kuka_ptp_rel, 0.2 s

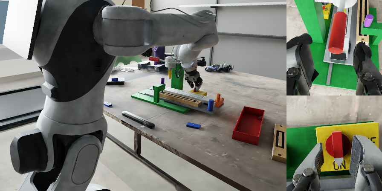R joints 9 -75 -27 -64 33 40 29, 614 -92 63, 52 3 -86, 6 -100 0, 33. L joints -21 -30 36 -89 19 -44 17, 484 160 236, 25 -90 -35, -96 -27 0, 46. Camera -370 -711 445, 64 68 -36, 73 -68 0

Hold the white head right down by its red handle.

R: PTP_REL {A1 0.35, A2 0.15, A3 0.02, A4 -0.23, A5 0.08, A6 0.05, A7 0.12}
R: GRIP(34.5)
L: GRIP(45.4)
